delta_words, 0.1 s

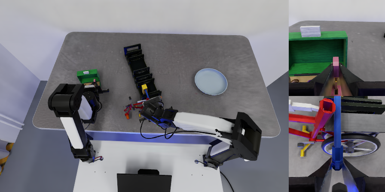R 40 772 311, -14 81 56, 94 -6 33, 12. L -299 787 500, -14 19 97, 99 1 14, 8. Camera 852, -1 89 46, 100 1 0

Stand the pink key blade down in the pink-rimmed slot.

R close 12 L up 6 near 1 tipaway 0 close 8
